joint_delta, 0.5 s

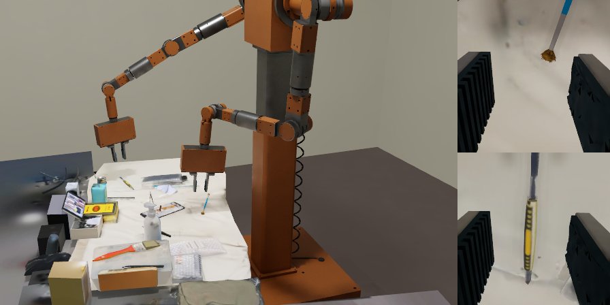R joints 155 -88 -80 5 -9 65 72, 576 -301 113, -8 0 -100, -96 -28 7, 32. L joints -91 -96 147 -86 5 86 40, 329 89 104, 9 -6 -99, -99 12 -10, 32. Torso joints 274. Base. Camera 773 1802 887, -29 -89 -34, -95 31 0

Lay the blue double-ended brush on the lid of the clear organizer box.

R519495426517576512519500 L498473499507489528558499 T475 B500500500
